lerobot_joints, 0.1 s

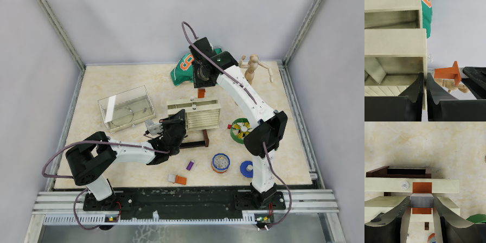R joints 33 113 124 -66 15 21, 413 -82 246, 59 9 -80, 12 -99 -3, 28. L joints -59 96 43 34 -58 -108, 331 4 164, 98 1 -18, 18 3 98, 4. Camera -165 -23 952, 50 2 -87, 0 -100 -3
{"right_j1.pos": 32.5, "right_j2.pos": 113.1, "right_j3.pos": 124.3, "right_j4.pos": -66.2, "right_j5.pos": 14.5, "right_j6.pos": 21.1, "right_grip.pos": 33, "left_j1.pos": -59.1, "left_j2.pos": 96.2, "left_j3.pos": 42.9, "left_j4.pos": 34.4, "left_j5.pos": -58.4, "left_j6.pos": -107.9, "left_grip.pos": 4}

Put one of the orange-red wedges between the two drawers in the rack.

{"right_j1.pos": 32.4, "right_j2.pos": 114.2, "right_j3.pos": 125.2, "right_j4.pos": -68.7, "right_j5.pos": 15.3, "right_j6.pos": 21.0, "right_grip.pos": 0, "left_j1.pos": -59.1, "left_j2.pos": 96.2, "left_j3.pos": 42.9, "left_j4.pos": 34.4, "left_j5.pos": -58.4, "left_j6.pos": -107.9, "left_grip.pos": 0}
